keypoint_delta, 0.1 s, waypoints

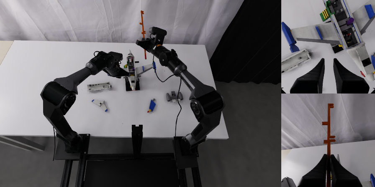R 35 588 652, -44 33 84, 84 48 25, 7. L -111 755 546, 15 94 29, 95 -5 -31, 17. Camera 918, 2 87 49, 100 -2 0

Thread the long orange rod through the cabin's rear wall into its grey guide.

R511566467506483508488486500 L503500512533487499521506477
